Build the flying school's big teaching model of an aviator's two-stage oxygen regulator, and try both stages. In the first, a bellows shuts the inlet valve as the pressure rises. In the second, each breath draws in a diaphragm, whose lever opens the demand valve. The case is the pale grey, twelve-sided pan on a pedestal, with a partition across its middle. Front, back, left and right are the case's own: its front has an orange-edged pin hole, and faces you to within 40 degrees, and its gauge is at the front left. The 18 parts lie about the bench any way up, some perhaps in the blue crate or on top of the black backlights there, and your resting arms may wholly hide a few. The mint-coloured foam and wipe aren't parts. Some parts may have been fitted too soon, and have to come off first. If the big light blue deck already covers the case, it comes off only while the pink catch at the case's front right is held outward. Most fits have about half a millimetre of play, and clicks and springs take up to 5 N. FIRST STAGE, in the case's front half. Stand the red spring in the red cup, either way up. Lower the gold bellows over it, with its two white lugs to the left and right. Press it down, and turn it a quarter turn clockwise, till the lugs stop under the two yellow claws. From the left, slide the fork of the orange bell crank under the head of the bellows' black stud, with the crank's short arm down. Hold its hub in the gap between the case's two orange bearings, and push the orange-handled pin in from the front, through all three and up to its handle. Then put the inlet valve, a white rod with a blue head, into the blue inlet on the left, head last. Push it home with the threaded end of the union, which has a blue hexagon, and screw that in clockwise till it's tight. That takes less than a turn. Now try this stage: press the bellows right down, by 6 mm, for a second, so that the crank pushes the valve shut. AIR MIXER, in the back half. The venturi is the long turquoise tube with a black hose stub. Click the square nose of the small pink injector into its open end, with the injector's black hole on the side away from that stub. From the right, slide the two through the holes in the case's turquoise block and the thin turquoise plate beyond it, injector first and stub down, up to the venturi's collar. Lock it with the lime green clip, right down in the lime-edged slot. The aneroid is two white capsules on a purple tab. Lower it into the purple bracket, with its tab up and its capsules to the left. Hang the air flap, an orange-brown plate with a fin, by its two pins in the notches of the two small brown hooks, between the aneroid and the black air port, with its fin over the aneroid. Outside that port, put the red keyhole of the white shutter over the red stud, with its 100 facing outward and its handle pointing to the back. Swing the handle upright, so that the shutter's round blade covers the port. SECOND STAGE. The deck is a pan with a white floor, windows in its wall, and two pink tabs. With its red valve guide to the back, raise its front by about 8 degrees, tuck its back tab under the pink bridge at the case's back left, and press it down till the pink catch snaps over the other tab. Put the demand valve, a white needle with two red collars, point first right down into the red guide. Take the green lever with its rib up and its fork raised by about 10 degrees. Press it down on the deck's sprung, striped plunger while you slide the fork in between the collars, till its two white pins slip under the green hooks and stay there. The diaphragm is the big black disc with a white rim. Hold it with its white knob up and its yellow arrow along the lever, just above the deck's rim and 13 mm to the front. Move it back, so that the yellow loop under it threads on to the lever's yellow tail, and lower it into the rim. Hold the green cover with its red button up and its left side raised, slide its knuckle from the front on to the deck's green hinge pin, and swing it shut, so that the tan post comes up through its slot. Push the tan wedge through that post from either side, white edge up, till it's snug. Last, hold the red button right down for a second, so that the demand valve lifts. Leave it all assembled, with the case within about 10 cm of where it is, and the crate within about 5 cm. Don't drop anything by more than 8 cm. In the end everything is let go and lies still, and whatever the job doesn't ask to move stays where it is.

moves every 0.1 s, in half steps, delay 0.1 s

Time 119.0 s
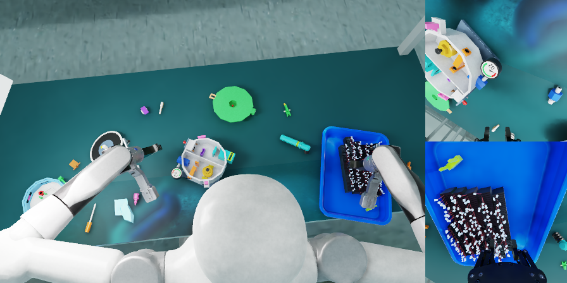C569 R630792333505598521402501519031e639707245 L441779349526587542412539472029e383694261

R548504500
R562506501502502500500e500486498
R574506499504506498500e500482498
R552506494
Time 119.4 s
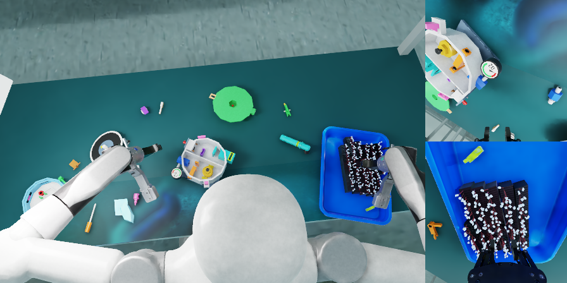C569 R642792334505597523402500521031e638707244 L441779349526587542412539472029e383694261

R548506496
R562506501502504500500
R574506499502506500500
R548506498
